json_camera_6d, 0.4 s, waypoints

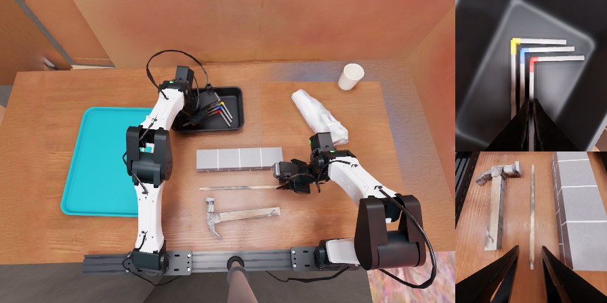R 172 102 865, -61 31 73, 0 -92 38, 34. L -91 -134 998, 34 18 92, 48 81 -34, 7. Camera 913, -1 -35 -94
{"right": {"position": [0.172, 0.102, 0.865], "rotation": [-0.789, -0.232, -0.568, -0.005, -0.923, 0.384], "gripper": 0.034}, "left": {"position": [-0.091, -0.134, 0.998], "rotation": [0.806, -0.561, -0.190, 0.483, 0.808, -0.339], "gripper": 0.007}}

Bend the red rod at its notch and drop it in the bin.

{"right": {"position": [0.165, 0.100, 0.860], "rotation": [-0.755, -0.226, -0.615, -0.027, -0.927, 0.374], "gripper": 0.035}, "left": {"position": [-0.091, -0.135, 0.999], "rotation": [0.807, -0.559, -0.190, 0.482, 0.810, -0.335], "gripper": 0.000}}
